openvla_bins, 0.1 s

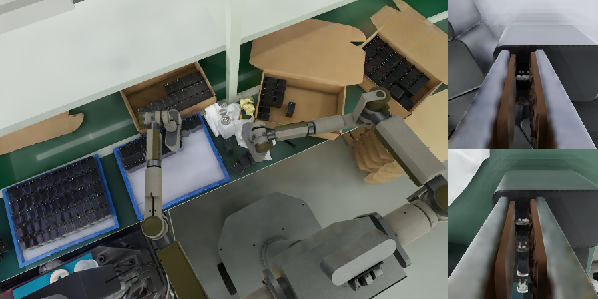R 117 10 1359, 0 30 95, 44 86 -27, 6. L -205 -49 1371, 0 20 98, -3 98 -20, 6. Camera 1389, 0 -29 -96

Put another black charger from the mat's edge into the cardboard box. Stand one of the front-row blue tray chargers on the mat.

130 119 109 127 129 132 0 134 123 110 128 128 128 0
